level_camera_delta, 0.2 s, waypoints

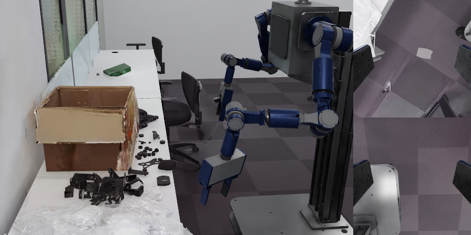R 237 769 2134, -18 98 -2, -5 1 100, 86. L 127 740 1240, -17 96 21, 79 1 61, 86. Base. Camera 867, 0 34 94, 100 0 0

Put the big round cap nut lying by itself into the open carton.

R500500500500500500500 L500500500500500501500 B528510501
